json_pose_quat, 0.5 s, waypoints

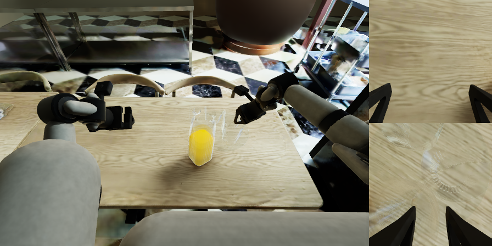R 593 -160 108, 28 33 -90, 54 -83 -14, 34. L 490 282 202, 61 -13 -78, -2 -99 14, 89. Base. Camera 64 60 638, 70 1 -72, 1 -100 0
{"right": {"position": [0.593, -0.160, 0.108], "rotation": [0.125, -0.938, -0.264, -0.186], "gripper": 0.034}, "left": {"position": [0.490, 0.282, 0.202], "rotation": [0.071, 0.944, 0.013, 0.322], "gripper": 0.089}, "base": [0.000, 0.000, 0.000]}

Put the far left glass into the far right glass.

{"right": {"position": [0.609, -0.135, 0.160], "rotation": [0.100, -0.924, -0.303, -0.209], "gripper": 0.036}, "left": {"rotation": [0.072, 0.944, 0.012, 0.322]}, "base": [0.000, 0.000, -0.002]}
